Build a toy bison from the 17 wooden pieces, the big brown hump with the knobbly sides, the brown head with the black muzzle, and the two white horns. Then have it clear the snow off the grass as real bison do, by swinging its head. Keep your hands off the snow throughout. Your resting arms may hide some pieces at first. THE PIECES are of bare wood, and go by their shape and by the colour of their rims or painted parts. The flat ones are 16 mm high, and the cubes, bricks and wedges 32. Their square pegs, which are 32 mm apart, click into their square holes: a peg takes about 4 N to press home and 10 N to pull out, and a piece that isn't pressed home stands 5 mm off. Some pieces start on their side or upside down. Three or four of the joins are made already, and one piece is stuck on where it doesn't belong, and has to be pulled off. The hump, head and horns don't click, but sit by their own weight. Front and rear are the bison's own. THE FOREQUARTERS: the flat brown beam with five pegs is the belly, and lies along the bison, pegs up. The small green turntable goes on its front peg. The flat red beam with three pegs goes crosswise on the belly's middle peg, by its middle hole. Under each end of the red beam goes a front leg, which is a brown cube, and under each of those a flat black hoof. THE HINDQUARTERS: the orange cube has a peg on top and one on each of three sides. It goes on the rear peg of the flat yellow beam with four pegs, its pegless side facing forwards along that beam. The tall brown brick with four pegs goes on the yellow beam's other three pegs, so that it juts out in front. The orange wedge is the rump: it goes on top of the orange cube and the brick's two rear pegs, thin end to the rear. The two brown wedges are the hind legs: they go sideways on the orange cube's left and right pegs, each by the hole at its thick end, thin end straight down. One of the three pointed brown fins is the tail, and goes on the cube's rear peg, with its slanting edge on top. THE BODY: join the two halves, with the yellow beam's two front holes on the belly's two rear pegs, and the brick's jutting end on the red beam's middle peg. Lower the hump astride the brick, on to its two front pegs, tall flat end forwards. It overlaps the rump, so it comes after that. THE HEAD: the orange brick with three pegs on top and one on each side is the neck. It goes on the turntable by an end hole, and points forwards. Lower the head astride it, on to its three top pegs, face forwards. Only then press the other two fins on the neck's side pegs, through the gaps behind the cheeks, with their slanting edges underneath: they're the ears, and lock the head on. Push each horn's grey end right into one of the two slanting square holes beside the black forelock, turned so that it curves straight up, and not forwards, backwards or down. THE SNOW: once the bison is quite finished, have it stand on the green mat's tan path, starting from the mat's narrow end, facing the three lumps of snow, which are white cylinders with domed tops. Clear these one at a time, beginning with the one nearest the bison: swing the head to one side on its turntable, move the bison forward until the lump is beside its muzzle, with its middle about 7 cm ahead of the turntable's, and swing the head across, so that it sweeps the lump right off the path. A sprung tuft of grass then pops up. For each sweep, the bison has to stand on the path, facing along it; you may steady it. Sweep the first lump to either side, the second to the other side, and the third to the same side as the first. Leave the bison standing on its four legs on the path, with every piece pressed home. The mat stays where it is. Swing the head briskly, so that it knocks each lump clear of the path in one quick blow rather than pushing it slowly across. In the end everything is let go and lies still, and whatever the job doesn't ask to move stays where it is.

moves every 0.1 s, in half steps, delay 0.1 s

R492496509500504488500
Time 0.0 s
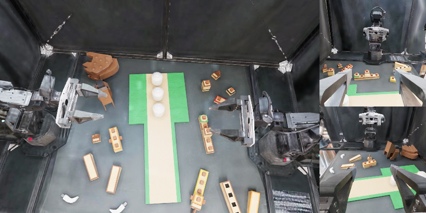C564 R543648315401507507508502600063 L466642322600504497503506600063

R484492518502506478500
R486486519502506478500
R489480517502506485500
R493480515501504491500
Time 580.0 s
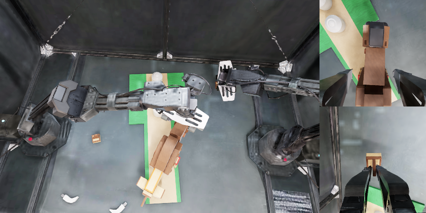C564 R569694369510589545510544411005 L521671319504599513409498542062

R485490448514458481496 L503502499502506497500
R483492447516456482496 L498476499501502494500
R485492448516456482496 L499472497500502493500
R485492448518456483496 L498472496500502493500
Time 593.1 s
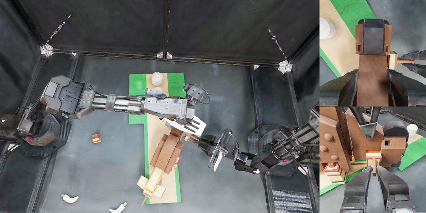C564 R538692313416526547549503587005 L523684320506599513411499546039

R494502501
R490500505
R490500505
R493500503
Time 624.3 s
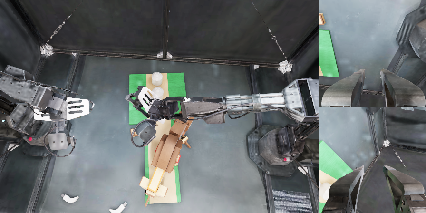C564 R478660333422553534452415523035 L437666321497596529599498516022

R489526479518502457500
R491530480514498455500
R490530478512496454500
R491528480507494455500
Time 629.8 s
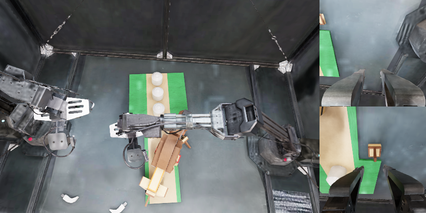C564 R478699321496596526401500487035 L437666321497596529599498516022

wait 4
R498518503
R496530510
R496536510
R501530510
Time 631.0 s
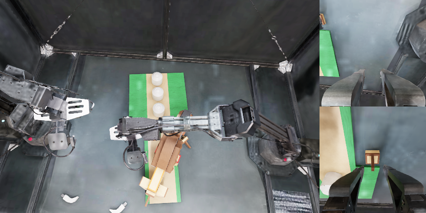C564 R477705321495596526401499486035 L437666321497596529599498516022

R505524515
R506524518
R504522517
R505516515
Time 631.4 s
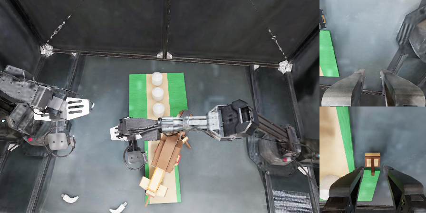C564 R477708322495596526401499486035 L437666321497596529599498516022

R507512511
R507506511
R504504512
R504504512
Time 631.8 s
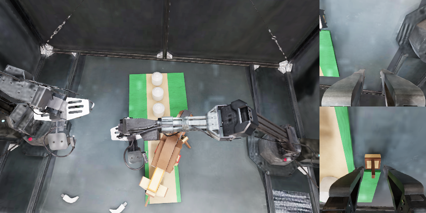C564 R477710322496596526401499486035 L437666321497596529599498516022

R504504512
R504502512
R503502511
R504504512
R504502512
R504502512
R504504512
R504502512
R504502512
R505504515
R504504517
R507504516
R505504515
R504504512
R505504510
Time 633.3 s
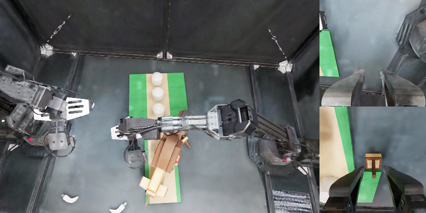C564 R477710323496596526401499487035 L437666321497596529599498516022

R504502509
R504502512
R505502510
R505504510
R505502510
R504502509
R504502512
R504500512
R503502511
R504502512500502500466
R504500509500502500466
R505502510501502498480
R505502510
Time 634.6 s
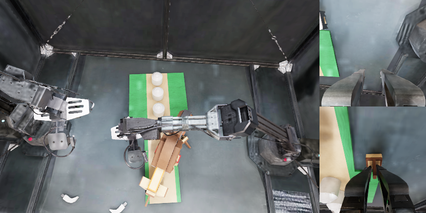C564 R477710323496596526401499487005 L437666321497596529599498516022

R504500509
R502500508
R504470509
R504442509
R499446509
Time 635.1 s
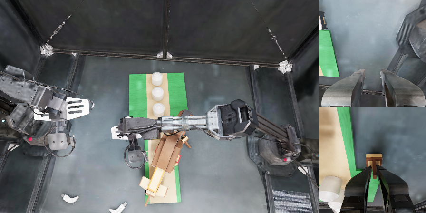C564 R478710323497596527401500487005 L437666321497596529599498516022

R499430506492510514496
R500412504485520524496
R500416507488518523496
R509416508486520522496
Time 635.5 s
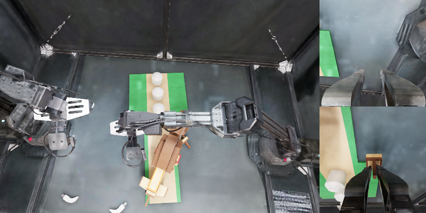C564 R478700323494597523400495494005 L437666321497596529599498516022

R517414503482524524496
R514430504487520520496
R520428503486522522496
R528426501484526525496
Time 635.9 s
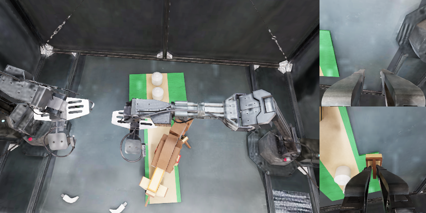C564 R479688323485597516402483507005 L437666321497596529599498516022

R537414497481530531496
R543414499481530531496
R549424497479530529496 L517496499498484496505
R551432494479530529496 L533492497498468492505
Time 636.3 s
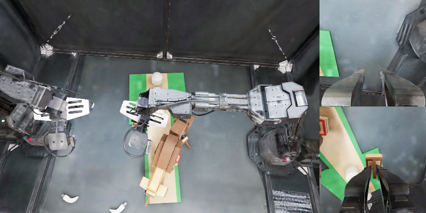C564 R485676321472595510408470526005 L437665321497596529599498517023

R554438493478530531496 L548490499496458491507
R557446491478530531496 L554490501496454491505
R562452492479532529496 L560488502496452491507
R563460490479532529496 L564488500497454489505
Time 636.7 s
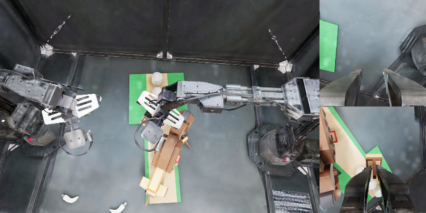C564 R495665320457590505421460546005 L445664321495596527591493540032

R564468488479532529496 L567490499497456489508
R566474489479530529496 L568488500497454489506
R565482486479530529496 L572488502497454489508
R565488486480530528496 L574490502497454489505
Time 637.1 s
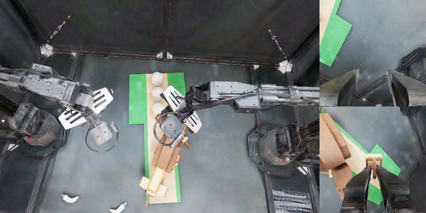C564 R507659318443582505440454566005 L456662320495597524576488563042

R564496484480530528496 L574490502497454489507
R564502484481528526496 L574490502497454489505
R559508485481526526496 L576490503497454489508
R555514487482524524496 L578490504497454489506
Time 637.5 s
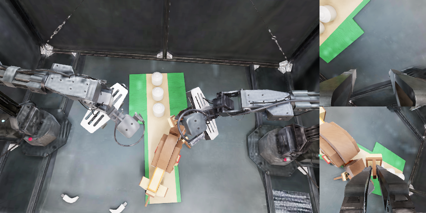C564 R519656316430571508463455581005 L469660320494597522555485582051

R548518487486522522496 L578492504497454489508
R541520490488520519496 L577490505497454489505
R534522491490516515496 L575492504499454487506
R530524493492514514496 L575490504499454487500
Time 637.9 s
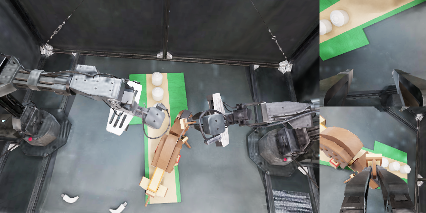C564 R528657315423562513483460590005 L482660319494598519529484594060

R526526493493512512496 L575492504499456487500
R524526492494512510496 L573494508499456487500
R521528492496510510496 L570494508497454486500
R520528494497510508496 L568492507497454486500
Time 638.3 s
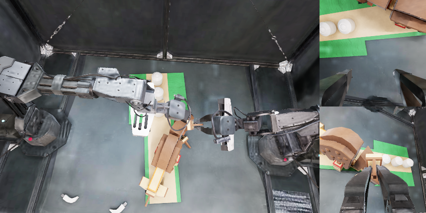C564 R533659314419555518497465594005 L495660319495598517502483599062

R521532497497510508496 L567494509497454486500
R520534498497510508496 L565496510499454487500
R518536497497510508496 L560496509499454487500
R519536496496510507496 L557496510499454487500
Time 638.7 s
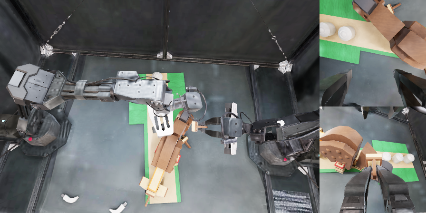C564 R537662313416549522508470595005 L506662318497599515474485595062

R519538496495512508496 L552498511500454486500
R519540496496514510496 L549498512500454486500
R518546497497514508496 L544500513500454486500
R517548499497514508496 L540500515500454486500
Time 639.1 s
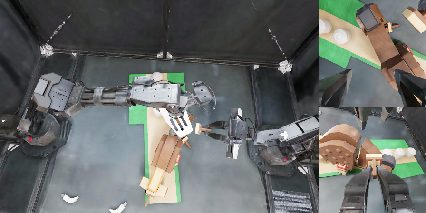C564 R541666312414543527519479596005 L514664318499599513448488584062

R516552501496514510496 L533502518500454486500
R514552500498516511496 L531502519500454486500
R513556501499516509496 L524504518500454486500
R512556500498516511496 L520506517500454486500
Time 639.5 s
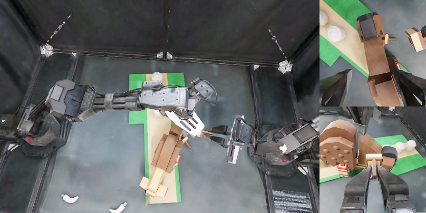C564 R544672312413537534531488594005 L519668318502599513426493567062

R510558504498516511496 L513518520500464486500
R507560504498516511496 L510534522501472491500
R506558506499514509496 L503510521501484491500
R505554508500514507496 L499480521501492491500
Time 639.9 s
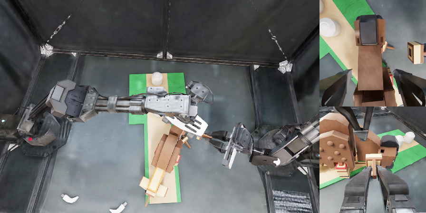C564 R545680311414531541543498590005 L522677318502599513414495551062

R503546507501510506496 L497464520501496491500
R499538509503506502496 L498460518501496491500
R495530508506502499496 L498460518501496491500
R493526512507502497496 L498462518501496491500
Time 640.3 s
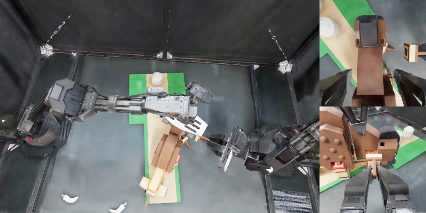C564 R544686311415527545548504588005 L522678318503599513413496550062

R493522515506504499496 L498462518501496494500
R492518514 L497462517501496494500
R489518510503504499496 L498464518501496491500
R489516510 L501468517501496491500
